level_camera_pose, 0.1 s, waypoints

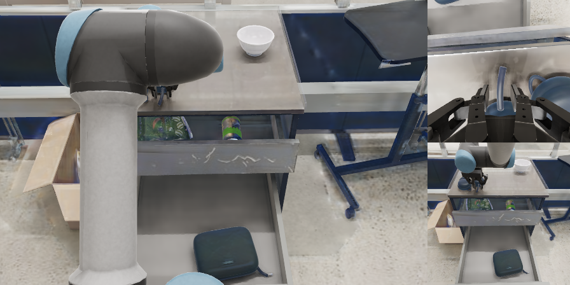R -158 802 1055, 1 98 20, -100 0 5, 32. Camera 829, 0 69 72, 100 0 0
R460700514501598520400500505032

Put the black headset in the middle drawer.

R460701514501598521400500505000
